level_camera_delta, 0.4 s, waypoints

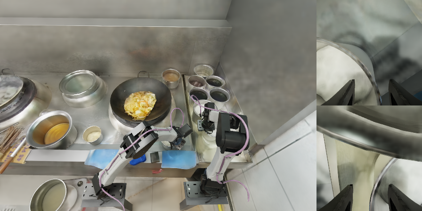R 311 836 490, 8 97 23, 100 -7 -7, 38. L 128 897 420, 13 95 29, 77 9 -63, 37. Camera 917, 0 77 64, 100 -1 0

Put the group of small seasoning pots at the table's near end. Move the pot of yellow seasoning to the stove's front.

R502475499499500499501 L473431489500499499501
